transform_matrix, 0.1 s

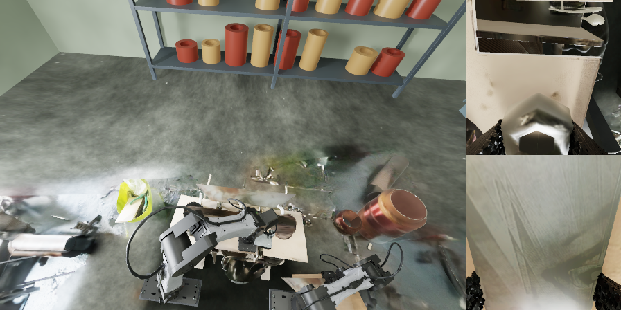R 127 -518 -428, -4 1 -100, -99 -10 4, 74. L 187 -26 20, 0 3 -100, -100 -3 0, 42. Camera -41 27 889, 62 4 -79, 10 -99 3
right matrix: 0.096 -0.994 -0.045 0.127 -0.995 -0.097 0.013 -0.518 -0.018 0.043 -0.999 -0.428; gripper: 0.074
left matrix: 0.028 -1.000 -0.005 0.187 -0.999 -0.028 0.027 -0.026 -0.027 0.004 -1.000 0.020; gripper: 0.042

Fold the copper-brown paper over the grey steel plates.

right matrix: 0.094 -0.994 -0.047 0.128 -0.995 -0.095 0.010 -0.521 -0.014 0.046 -0.999 -0.425; gripper: 0.055
left matrix: 0.032 -0.999 -0.007 0.187 -0.999 -0.032 0.023 -0.026 -0.023 0.007 -1.000 0.021; gripper: 0.020
